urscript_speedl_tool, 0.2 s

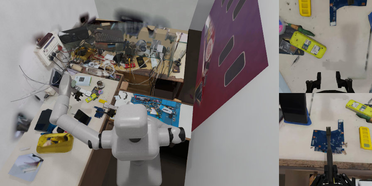R -294 1290 497, -73 66 15, 20 -1 98, 12. L -553 1227 626, 0 100 0, -28 0 -96, 35. Camera 1330, -1 88 48, 100 1 0

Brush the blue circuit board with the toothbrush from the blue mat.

speedl(in_tool([-0.045, -0.003, -0.052, 0.01, 0.01, 0.02]), a=5) # right
rq_move(255) # right
speedl(in_tool([0.000, 0.000, 0.000, 0.00, 0.00, 0.00]), a=5) # left
rq_move(123) # left
